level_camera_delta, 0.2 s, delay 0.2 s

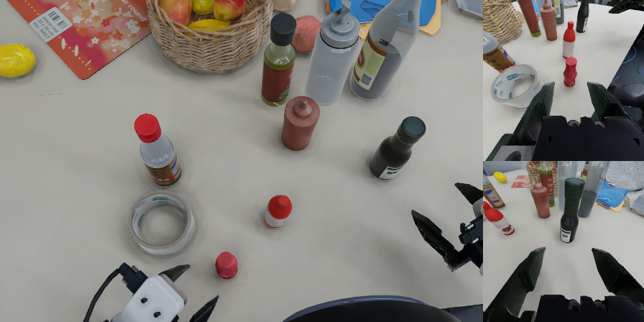R 259 587 178, -45 43 78, 87 0 49, 69. L -53 596 74, 60 49 63, 72 1 -69, 48. Camera 668, 0 93 38, 100 0 0

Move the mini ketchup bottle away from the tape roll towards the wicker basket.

R500500500500500500501 L496506496497499501501
